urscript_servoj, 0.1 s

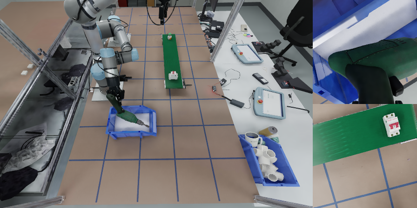R joints 97 -85 63 -68 -91 22, 481 -186 484, 0 0 -100, -26 -97 0, 89. L joints -161 -157 -21 -51 82 -135, 185 -661 241, 7 -67 -74, 86 -34 39, 41. Camera 432 -1055 914, 0 50 -87, 100 -1 -1
servoj([1.6854, -1.4822, 1.0924, -1.1845, -1.5877, 0.3786]) # right
rq_move(0) # right
servoj([-2.8066, -2.7359, -0.3682, -0.8915, 1.4396, -2.3598]) # left
rq_move(138) # left

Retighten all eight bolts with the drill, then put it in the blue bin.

servoj([-2.8183, -2.8080, -0.3488, -0.8796, 1.4774, -2.3407]) # left
rq_move(251) # left
